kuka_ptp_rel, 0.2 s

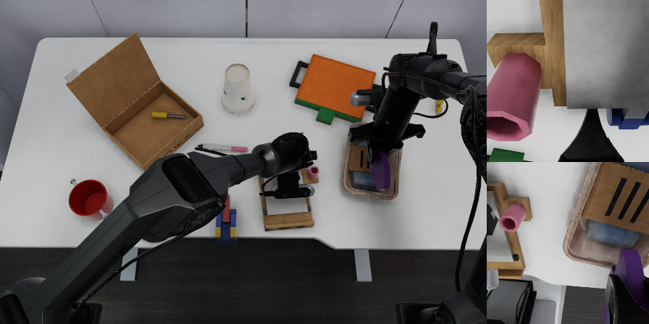R joints 6 126 -76 2 60 -2, 333 -268 127, -27 1 -96, 9 -100 -4, 12. L joints -51 157 -115 29 44 103, 369 -77 16, 34 3 -94, -9 100 0, 46. Camera 10 -2 857, 39 2 -92, 1 -100 -1

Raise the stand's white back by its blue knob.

R: GRIP(0.0)
L: PTP_REL {A1 -0.25, A2 0.03, A3 -0.53, A4 -0.51, A5 1.07, A6 0.05}
L: GRIP(41.6)
